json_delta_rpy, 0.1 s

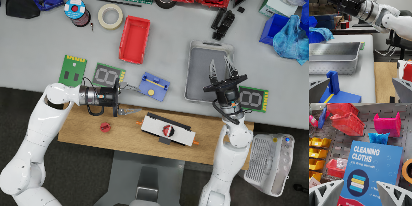R 635 -160 258, 81 46 37, 42 -89 18, 33. L 473 90 111, 11 -98 -15, -99 -11 -5, 67. Camera 419 25 1004, 6 1 -100, 15 -99 0

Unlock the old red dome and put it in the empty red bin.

{"right": {"position": {"x": -18.1, "y": -2.2, "z": -11.2}, "rotation": {"roll": -3.9, "pitch": 1.7, "yaw": 6.9}, "grip": 0.37}, "left": {"position": {"x": -10.0, "y": -13.8, "z": 1.8}, "rotation": {"roll": 7.9, "pitch": -0.2, "yaw": -1.1}, "grip": 0.86}}
